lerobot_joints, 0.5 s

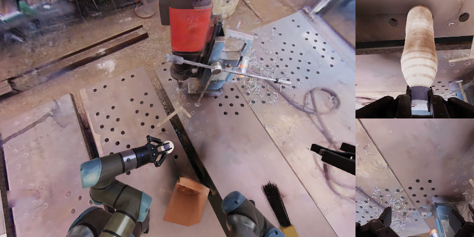R joints 44 -126 109 -94 -70 -41, 374 -372 434, 47 1 -88, 0 100 1, 88. L joints 66 -97 145 -177 -124 34, 385 118 208, 26 -72 -64, 94 34 0, 23. Camera 377 73 782, 25 -1 -97, -2 -100 1
{"right_j1.pos": 44.2, "right_j2.pos": -126.0, "right_j3.pos": 109.0, "right_j4.pos": -94.0, "right_j5.pos": -70.4, "right_j6.pos": -41.2, "right_grip.pos": 100, "left_j1.pos": 66.3, "left_j2.pos": -97.5, "left_j3.pos": 144.5, "left_j4.pos": -177.1, "left_j5.pos": -124.2, "left_j6.pos": 34.3, "left_grip.pos": 27}

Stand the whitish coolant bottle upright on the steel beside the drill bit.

{"right_j1.pos": 44.2, "right_j2.pos": -126.0, "right_j3.pos": 109.0, "right_j4.pos": -94.0, "right_j5.pos": -70.4, "right_j6.pos": -41.2, "right_grip.pos": 100, "left_j1.pos": 66.2, "left_j2.pos": -97.3, "left_j3.pos": 144.7, "left_j4.pos": -177.6, "left_j5.pos": -124.1, "left_j6.pos": 34.3, "left_grip.pos": 0}
